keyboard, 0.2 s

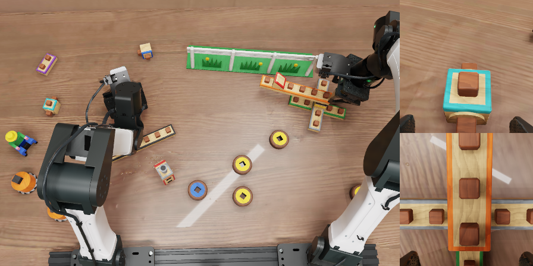R 345 783 391, -26 96 7, 28 1 96, 58. L -218 863 440, -28 50 82, 95 0 32, 58. Camera 903, 0 94 33, 100 0 0

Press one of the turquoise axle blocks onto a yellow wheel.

L> a5 f8 w13
